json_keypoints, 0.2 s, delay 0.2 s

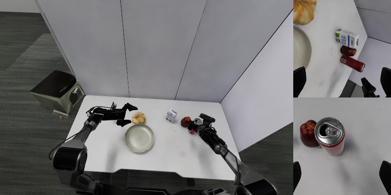R 340 -285 189, 54 -24 -81, -41 -91 0, 100. L 381 137 227, 40 -73 -55, 44 -38 82, 94. Camera -61 41 955, 63 2 -78, 6 -100 3
{"right": {"points": [275.4, -256.0, 285.8, 364.2, -230.2, 188.6, 315.6, -339.7, 189.0]}, "left": {"points": [333.6, 225.3, 293.0, 406.2, 115.8, 273.2, 356.2, 158.8, 180.2]}}

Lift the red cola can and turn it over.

{"right": {"points": [302.6, -242.1, 265.4, 391.5, -218.9, 167.7, 341.8, -327.9, 170.1]}, "left": {"points": [340.3, 216.5, 310.6, 421.4, 109.7, 310.6, 365.0, 133.9, 207.8]}}
